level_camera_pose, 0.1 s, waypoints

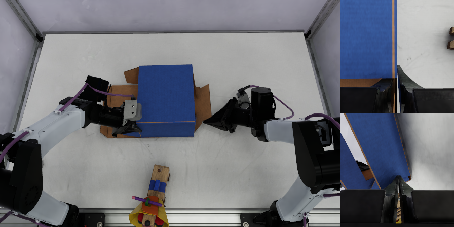R 120 822 358, -77 49 40, 41 87 -27, 0. L -110 789 312, 84 54 -1, 1 -3 -100, 3. Camera 869, -1 91 42, 100 1 0
R530706339423549540541587473000 L472697328584554499501497400003

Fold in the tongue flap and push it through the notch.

R525700342422546542541589478000 L473698328585553497499497400000
